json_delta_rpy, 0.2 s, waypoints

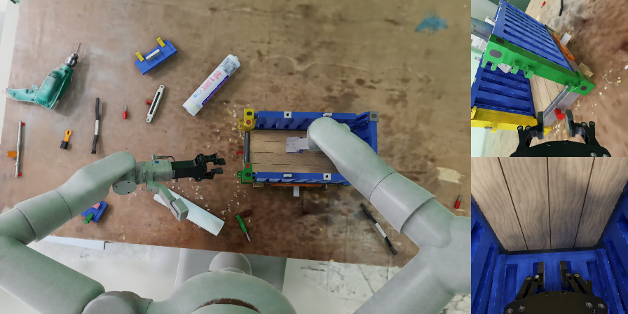R 452 -262 90, 5 -43 -90, 99 13 0, 22. L 352 95 106, 26 -91 -33, -60 11 -79, 31. Camera 265 32 1150, 12 2 -99, 16 -99 0

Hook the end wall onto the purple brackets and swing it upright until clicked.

{"right": {"grip": 0.48}, "left": {"position": {"x": 0.0, "y": -0.1, "z": 0.0}, "grip": 0.45}}
